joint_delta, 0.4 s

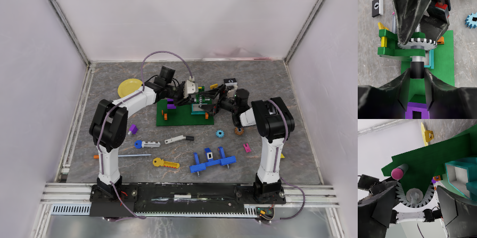R joints 10 121 49 60 -46 94, 416 -75 101, 54 83 -15, -27 0 -96, 78. L joints -29 115 85 -15 40 49, 408 -17 112, 16 -82 -55, -98 -5 -21, 24. Camera -160 0 962, 48 4 -88, 2 -100 -3

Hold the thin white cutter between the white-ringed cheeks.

R500500500500500500498 L484500510504499505497
